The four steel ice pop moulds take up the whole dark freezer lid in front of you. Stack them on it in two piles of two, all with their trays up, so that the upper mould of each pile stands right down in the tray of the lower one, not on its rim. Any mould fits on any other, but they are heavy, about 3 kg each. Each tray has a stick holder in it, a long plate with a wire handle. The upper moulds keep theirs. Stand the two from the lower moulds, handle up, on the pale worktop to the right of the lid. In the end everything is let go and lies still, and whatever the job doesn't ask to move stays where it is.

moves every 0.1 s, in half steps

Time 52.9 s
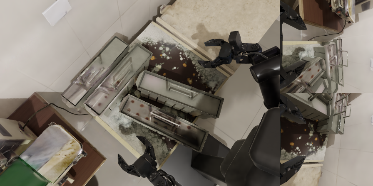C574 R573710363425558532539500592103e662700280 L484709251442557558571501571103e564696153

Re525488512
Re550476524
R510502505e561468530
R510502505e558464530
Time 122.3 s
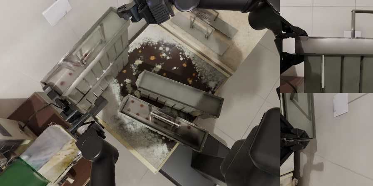C574 R478662388444567549565499576005e597614346 L410669303428499569500600502042e487636186

R493514501 L491502508
R491514503 L491502508
R496514501 L493502507
R497514500 L494502505
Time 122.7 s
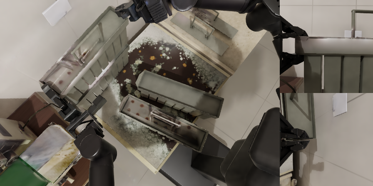C574 R476663389444567549565499576005e595614345 L408669304428499569500600502042e487637187

R497514500 L494502505
R499514499 L496502504
R502512496
R502512496
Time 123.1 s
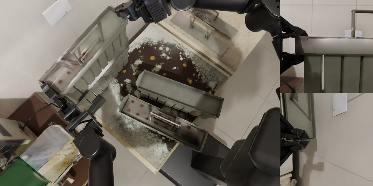C574 R476663389444567549565499576005e594614345 L408669305428499569500600502042e487637188

R502512496
R502512496
R500510494
R500508494
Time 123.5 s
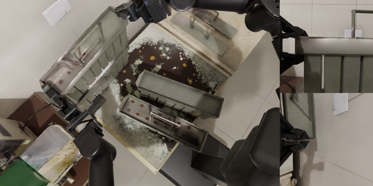C574 R476664389445568549565499576005e594614345 L408670305428499569501600502042e487637188

R500506494 L499496499
R499506496
R499504496
R499504496
R503508497 L500500500
R504512499 L499502499499500499490
R504516496 L499506499
R503514497 L499506499
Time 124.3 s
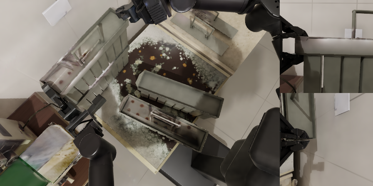C574 R476665389445568548565499576004e594615345 L408671305428500569502600501042e487637188

R503514497497502500497 L499508499
R504512499 L500510500
R501512499 L500510500
R501512499 L500508500501502501490
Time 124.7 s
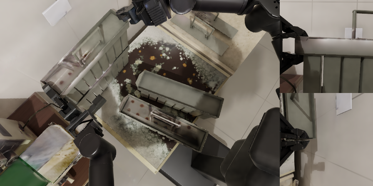C574 R477668388445568548566500575004e595616345 L408672305428501569502600501042e487638189

R501512499 L501510499
R501510499 L501508499
R501510501 L503508500
R501512501 L501510501
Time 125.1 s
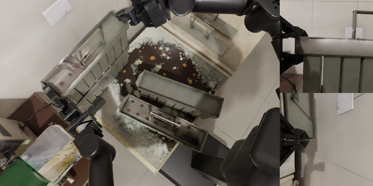C574 R476669388445568548566500576004e595617346 L407674305428500569502600502042e487638189

R503516503 L504514502
R504516502 L504514502
R503514503 L503512500
R501514501 L503512500
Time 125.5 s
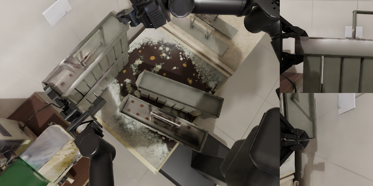C574 R477671388445568548566500576004e595618346 L407676305428500570502600502042e487639189

R501516501 L503514500
R501512501 L503510500
R503512503 L503510500
R503514503 L503512500
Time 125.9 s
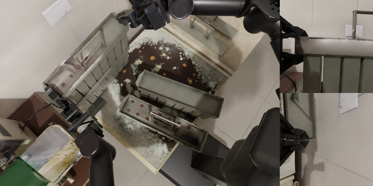C574 R476673388445568548566500576004e595618346 L407678305428500570502600502042e487640190

R503516503 L504514502
R503512503 L504512502
R501512501 L504510502
R501512501 L503512500
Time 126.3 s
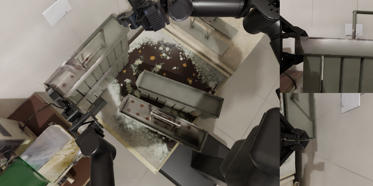C574 R476675388445568548566500575004e595619346 L407680305428500570502600502042e487641190

R501514501 L503514500
R501512501 L503510500
R501512501 L504510502
R503514503 L504514502
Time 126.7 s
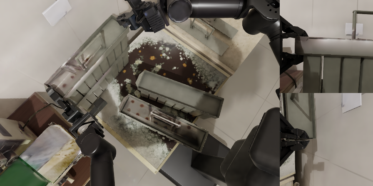C574 R476676388445568548566500575004e595620346 L407681305428499569501600502042e487642191

R504518502 L504518502
R506520500 L506518500
R506522500 L506522500
R506526500 L507526499
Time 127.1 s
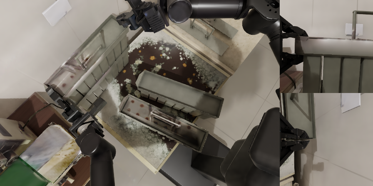C574 R476676389444567548566501575004e595620347 L407681305428498569501600503042e487642192

R507526499 L507526499
R509526497 L507526499
R509526497 L507526499
R509526497 L509526497
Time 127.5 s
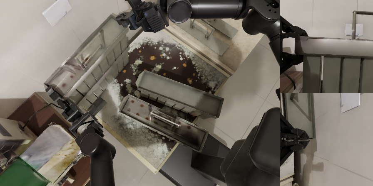C574 R476676389444567549566501575004e595621347 L407681305428498569500600504043e487643192

R509526497 L509526497
R509526497 L509526497
R509526497 L509526497
R509526497 L509526497
R509520497499498496523 L506518495494500497537
R509514497499498496523 L502512490494498497537
R514504495500500494519 L505512487496498498534
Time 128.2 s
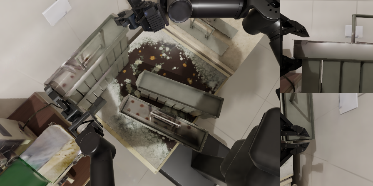C574 R475674388443566548565501576021e595620347 L407677305428496569499600504069e487642191

R521500494499500493508 L509530483496498496516
R526486489499498493500 L518542475495498494505
R531474490500498492500 L525546468492496494500
R533486491503490489500 L534546460492496494500
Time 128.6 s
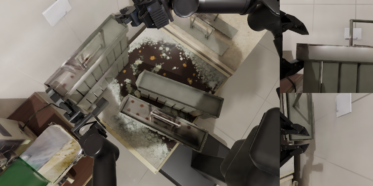C574 R478666386443567548564500577026e598616347 L410676303427495568498600505079e487641188

R531502495506484489500 L541546453493496493500
R537518501510476485500 L543546449493496493500
R541526500512470481500 L544546448490496493500
R545524501512468478500 L547548451489498491500
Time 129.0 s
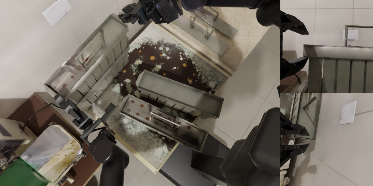C574 R482663384438567541547489588026e603612349 L419676296426496568498600505079e488640181

R545522501513468479500 L548550452486502491500
R544522503513470479500 L544556459481506488500
R545526501512470481500 L541560464475508485500
R545524501512468481500 L542556472472512485500
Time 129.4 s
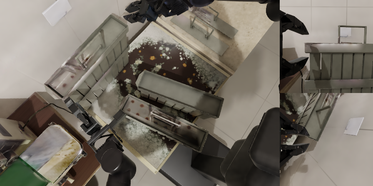C574 R487662383436569533523476594026e608607349 L430679293432506573503600495079e489636173

R548526504513468479500 L543556473469514485500
R548524504513470479500 L542558472468514483500
R547524503513470479500 L545556472469516485500
R547524503513470479500 L542554472469514485500
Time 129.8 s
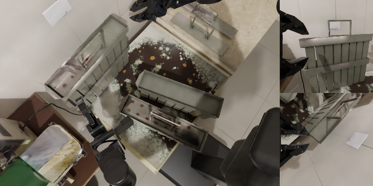C574 R492661382436572524495464593026e614604349 L440683293444524579508597477079e491631166

R547526503512470481500 L539556469468514486500
R550528500512472481500 L542554472469514488500
R550532497512472481500 L539556469468512486500
R548534490510470482500 L540556473468514486500
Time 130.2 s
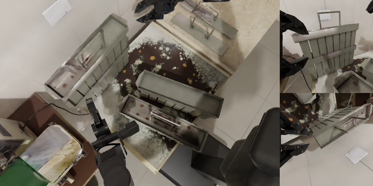C574 R499661379438576516469457585026e620601350 L449687292456541580508590458079e493628162

R551538487509470483500 L538552473469514488500
R553544480508470485500 L536554471468512489500
R553546475508468485500 L536554471466512490500
R555550468508468485500 L538554473466514490500
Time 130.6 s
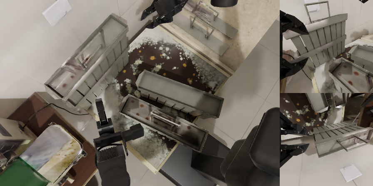C574 R506664372441580507445454570026e627601351 L458691290468558575505580441079e493624162

R554552463509470486500 L538554473468514492500
R554558458506470486500 L535554473468514492500
R552558454505470487500 L535554473468514492500
R539548474502482490500 L518546475478506494500
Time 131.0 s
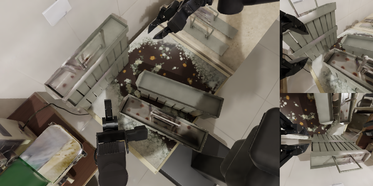C574 R513670363445583498428453551026e633603352 L465694289478570568497569428079e492621165

R538546473500484492500 L518546475478504494500
R544552462502476490500 L526554470471508492500
R539550469502482490500 L523546475478506494500
R539550469502482490500 L521546475476506495500
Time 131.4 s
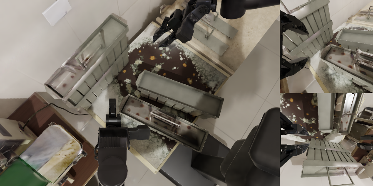C574 R519675355448585492419454536026e637605352 L470697289483578560492560420079e491618169

R545552458502474490500 L528552468470510495500
R539548469500482492500 L521544472476506495500
R538548467502482490500 L518544472476506495500
R544552456503476489500 L524550470470510495500
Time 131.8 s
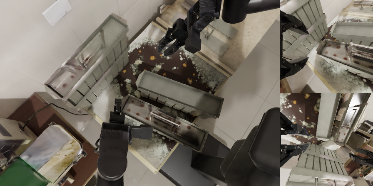C574 R525680346454587485412456518026e639606352 L475700287488585551484549414079e490615175

R536546466502482490500 L519544474476506495500
R536546466500482492500 L519544474476506495500
R542550457502476490500 L525548468472508496500
R539548466500482489500 L519542471475506496500
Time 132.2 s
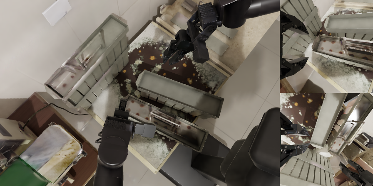C574 R531685337460590481409459501026e640607353 L479703287492591540476537410079e490612182

R537544463502482490500 L519542471476508495500
R541548453503474489500 L521546470472510496500
R537544460500480489500 L519542471475506496500
R537544463500482489500 L521540472475506496500
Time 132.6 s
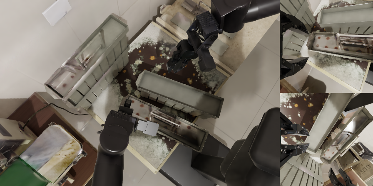C574 R536690329468592477408464483026e638607353 L483706285495596529468526409079e489611190

R541548453502476487500 L524544470472508496500
R534542460499482487500 L519540474476506498500
R534540460499482487500 L518538472476506498500
R537542454499478487500 L521538470475508496500
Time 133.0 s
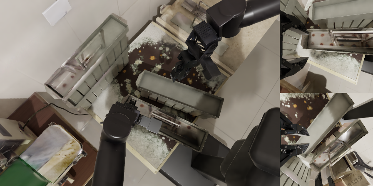C574 R542695320478594474411469467026e635607353 L488709284497599517460514409079e490610198

R534538457499480487500 L518536472477506496500
R527532467500486489500 L511534473482502498500
R525530471499488490500 L507530472484500498500
R524528472499488490500 L507528472484500498500
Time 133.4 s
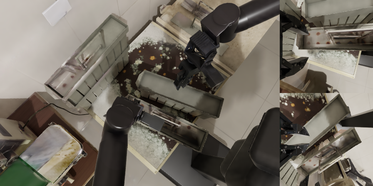C574 R546699312486595472415474454026e630606353 L491711284497600510456507411079e490610203

R519526479499492490500 L504526472486498497500
R516522485499496493500 L502526473487498498500
R513520491497498494500 L499526473490496498500
R513518491497498494500 L499524473490496498500
